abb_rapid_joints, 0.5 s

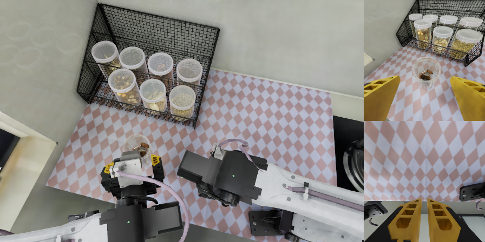R joints 65 84 64 -70 0 80, 98 -59 107, -1 -1 -100, -24 -97 1, 8. L joints -81 64 39 -68 -63 -91, 169 159 153, 88 16 -46, 16 -99 -3, 93. Camera 56 40 694, 39 -2 -92, -3 -100 1
T_ROB_R: MoveAbsJ [65.4,84.5,64.0,-70.4,0.0,79.6], vmax, fine, tool0;
T_ROB_R: g_MoveTo 8.2;
T_ROB_L: MoveAbsJ [-81.5,63.6,39.2,-67.9,-62.6,-90.6], vmax, fine, tool0;
T_ROB_L: g_MoveTo 93.2;

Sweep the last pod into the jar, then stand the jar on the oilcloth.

T_ROB_R: MoveAbsJ [65.4,84.4,64.0,-70.4,0.1,79.6], vmax, fine, tool0;
T_ROB_R: g_MoveTo 7.4;
T_ROB_L: MoveAbsJ [-82.4,63.3,40.4,-67.7,-62.3,-90.4], vmax, fine, tool0;
T_ROB_L: g_MoveTo 94.0;
